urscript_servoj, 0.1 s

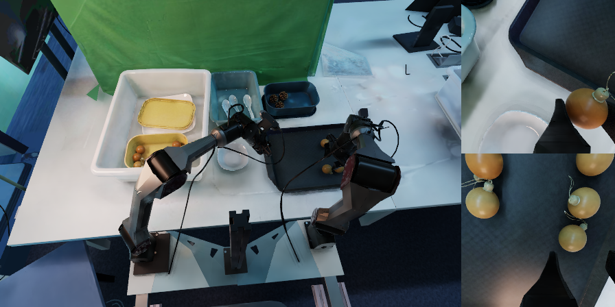R joints -23 86 -52 2 60 54, 234 -395 82, -1 1 -100, -98 -20 1, 51. L joints -55 120 -104 -3 53 6, 296 -134 123, 21 -38 -90, -86 -51 2, 36. Camera -179 15 893, 51 -3 -86, -7 -100 -1
servoj([-0.4083, 1.5089, -0.9021, 0.0401, 1.0434, 0.9474]) # right
rq_move(124) # right
servoj([-0.9565, 2.0889, -1.8206, -0.0581, 0.9258, 0.1005]) # left
rq_move(164) # left

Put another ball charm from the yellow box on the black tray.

rq_move(123) # right
servoj([-1.0482, 2.3437, -2.0923, -0.0077, 0.9135, 0.0163]) # left
rq_move(190) # left
